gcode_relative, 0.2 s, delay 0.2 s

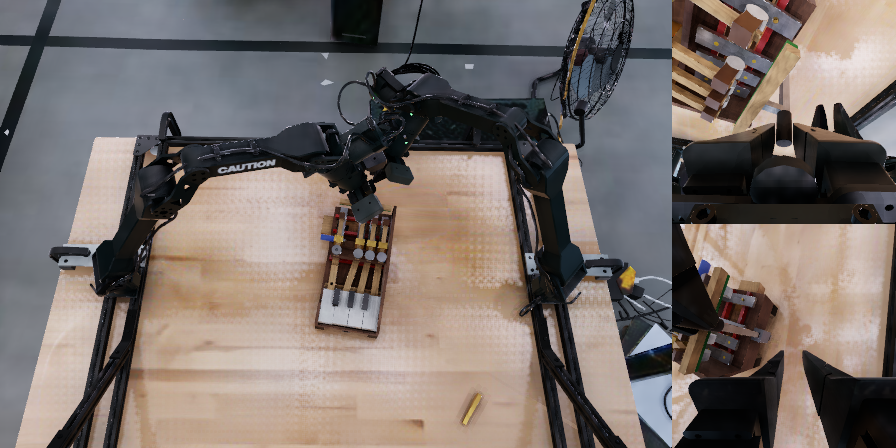R 241 -83 89, -30 40 -86, 95 18 -25, 20. L 172 -59 145, 17 -47 -87, 93 37 -2, 13. Camera -321 20 1040, 42 -1 -91, 1 -100 2

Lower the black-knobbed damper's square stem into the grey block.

T1 G91 G1 X0.0 Y0.0 Z0.0 A-0.1 B0.1 C-0.2 S19.8
T2 G91 G1 X-0.1 Y0.2 Z-2.0 A0.0 B0.0 C0.0 S0.0
